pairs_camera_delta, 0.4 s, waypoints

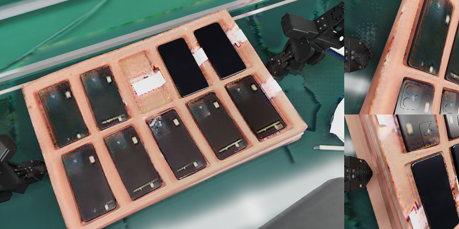R 257 -118 908, -49 37 79, -10 -92 38, 0. L -309 130 817, 41 -6 91, 70 66 -27, 0. Camera 839, 0 -38 -93

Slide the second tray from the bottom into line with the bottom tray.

R: position x=-6 y=+3 z=+0 rotation rx=+0.2 ry=-0.1 rz=-0.1 | L: position x=+7 y=-2 z=+3 rotation rx=-0.2 ry=+0.0 rz=+0.0
